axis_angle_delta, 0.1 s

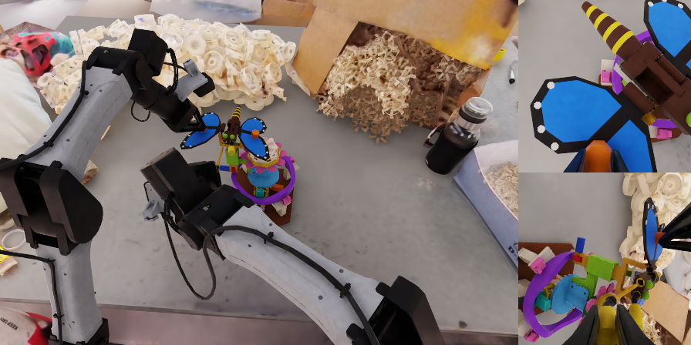R 316 55 244, 79 17 -58, 55 22 81, 12. L 471 107 235, 33 -47 -82, -72 -68 10, 16. Camera -48 -95 761, 60 7 -80, 12 -99 0

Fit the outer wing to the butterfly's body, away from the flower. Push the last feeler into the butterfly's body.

right position: 0.0 0.0 0.0; gripper: 0.0
left position: -0.1 -0.2 0.2; rotation: -0.04 -0.12 -0.99 0.4; gripper: 0.0
